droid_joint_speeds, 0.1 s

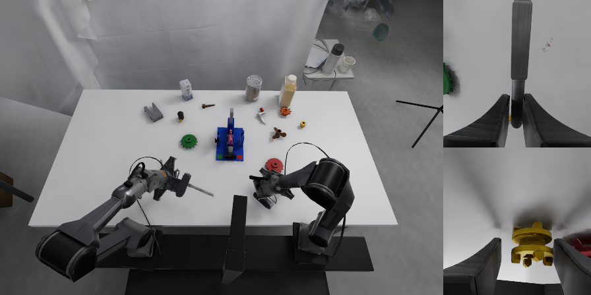R joints 71 104 -32 -54 51 -32, 219 -226 22, 42 -49 -76, 75 66 -1, 47. L joints -26 59 -26 0 33 88, 202 203 96, 42 -18 -89, -81 37 -45, 10. Camera -173 38 927, 52 -2 -85, -1 -100 2

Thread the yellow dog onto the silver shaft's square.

[0.00, 0.00, 0.00, 0.00, 0.00, 0.00, 0.55, -0.02, 0.01, 0.00, 0.02, 0.00, -0.05, 1.00]
